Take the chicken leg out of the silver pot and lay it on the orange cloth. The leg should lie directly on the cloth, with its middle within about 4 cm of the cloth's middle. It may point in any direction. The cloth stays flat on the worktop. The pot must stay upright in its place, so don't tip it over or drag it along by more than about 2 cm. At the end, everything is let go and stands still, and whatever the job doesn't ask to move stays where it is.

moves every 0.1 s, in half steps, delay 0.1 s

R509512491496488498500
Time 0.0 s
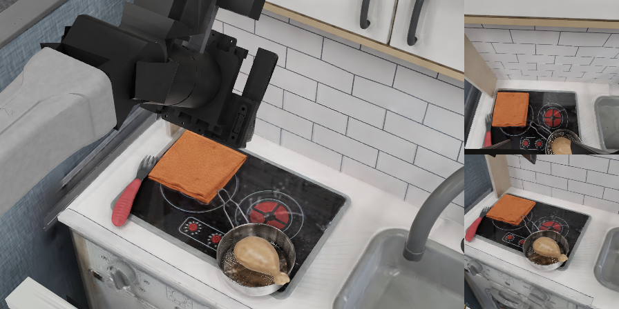C547 R495643395538566564586500450074

R516524484491476495500
R524540475485462493500
R519556474481452492500
R517572472477446494494
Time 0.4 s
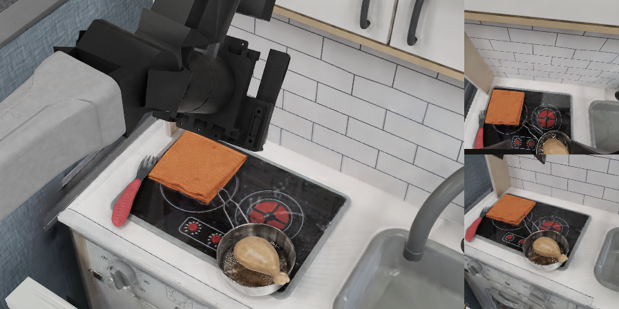C547 R500643392535566566590495457074

R511586473472442497494
R509594473470440497500
R509594473472440497500
R509592473476440496500
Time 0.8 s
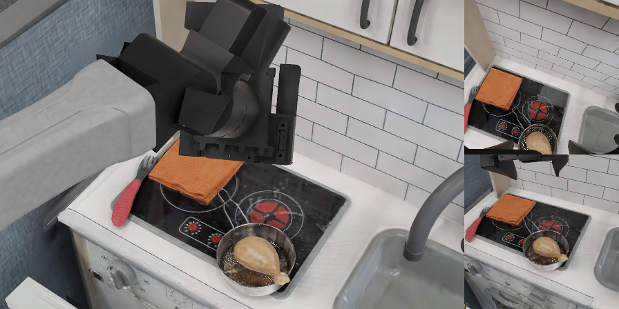C547 R504650388523571566597487480068

R509590473476442496500
R500574482482456500500
R498568484484460500495
R498564482484462502495
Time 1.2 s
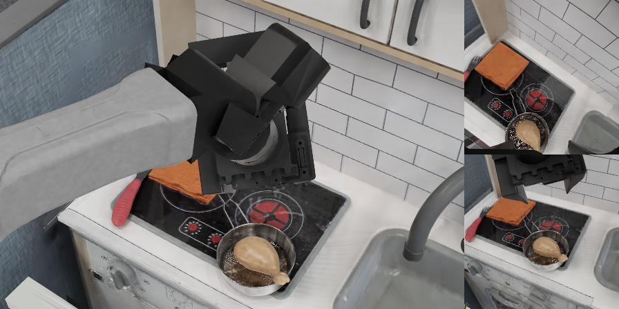C547 R507658385511577563598482505067

R498568478482466504500
R498560484486472503500
R497550488490476503500
R495548486490480505500
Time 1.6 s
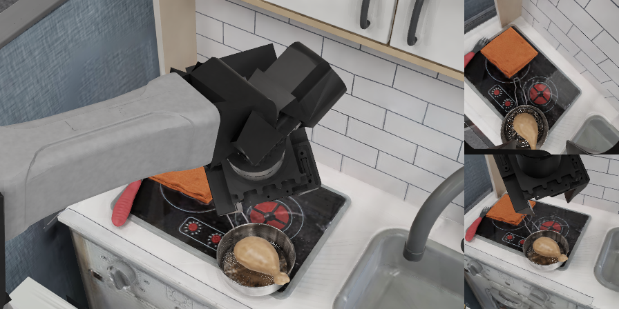C547 R509662383504580560596480520063

R494550484488482505500
R494552484489482507500
R492552485489482507500
R492548485489484507500
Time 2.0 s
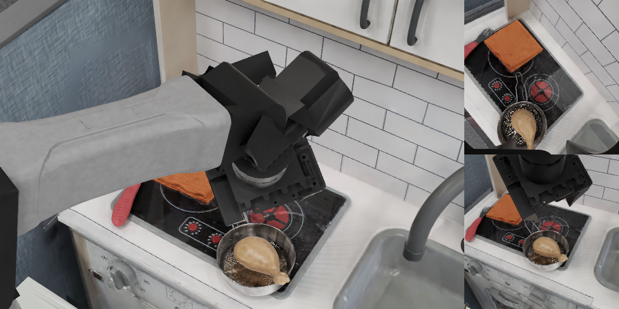C547 R510665382501581558593478529063

R491540487491488507500
R491536489493494509500
R491532489493496509500
R489532489493498511500
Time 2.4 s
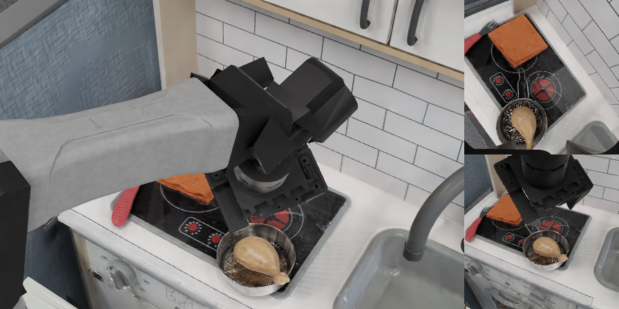C547 R510667382499582557591478534063

R489532489493498511500
R489532491495498511500
R491528491495500509500
R489520493497500506500
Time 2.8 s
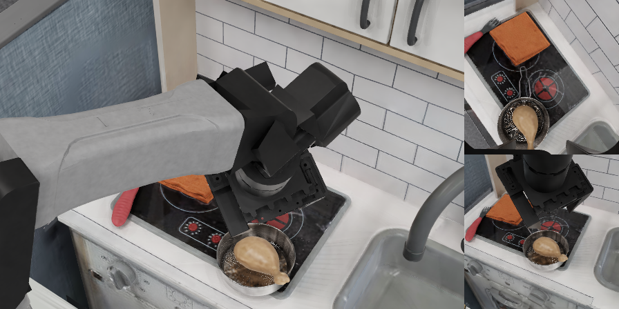C547 R510669381497583555592480535063

R491512495
R496506498
R498504498
hold
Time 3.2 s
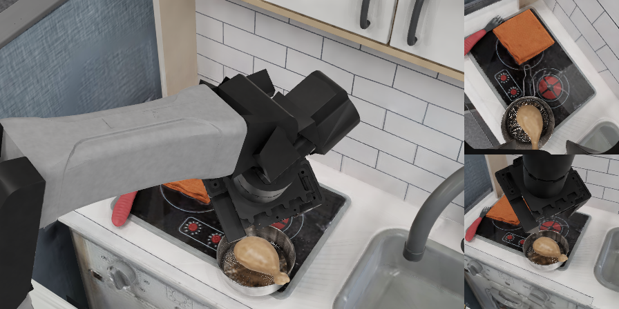C547 R509670381495584555592482535063

hold
hold
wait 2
R495512509496498502500
R490524517495496507500
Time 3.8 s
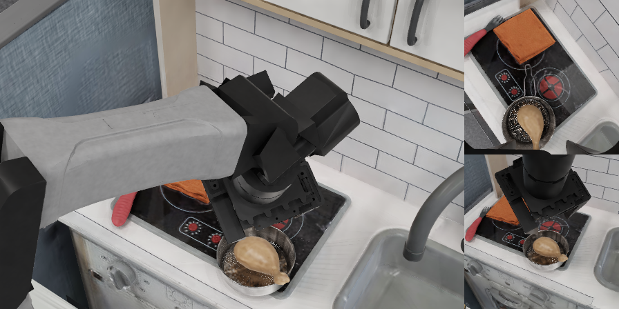C547 R509671380495584554592483535063

R486544520489494511500
R484556524487492511500
R490560519487490511500
R495560513489492509500
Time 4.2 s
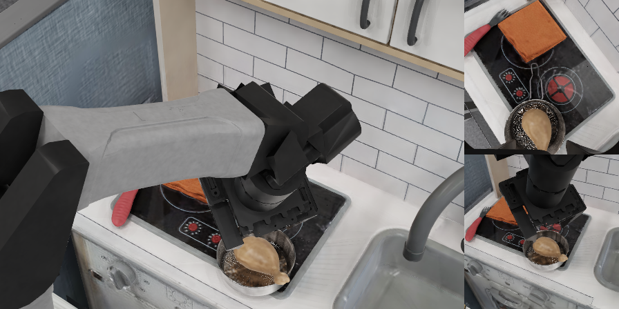C547 R507679382487586549592492538063

R499554508489492507500
R499546508490492505500
R499538508492492503500
R503532510496492500500
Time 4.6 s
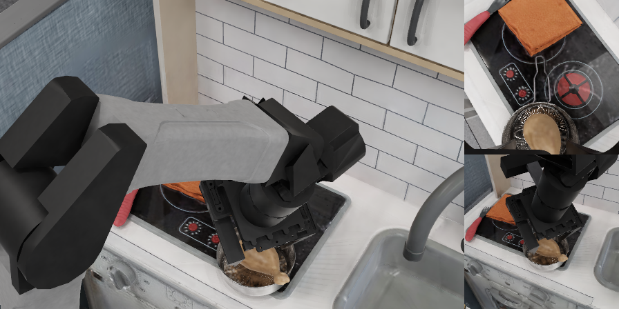C547 R506688382479588543591502540063

R503524510498494498500
R501518510498494498500
R499510508498496498460
R501506508498496498460
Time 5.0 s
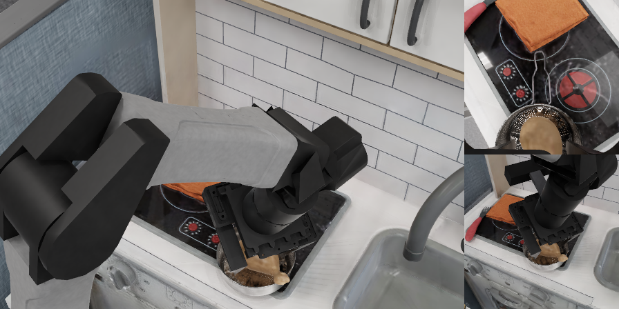C547 R506692382477588541591504542056

R501502508500496496460
R501502508500496496460
R501502508500496496460
R501502508500496496460
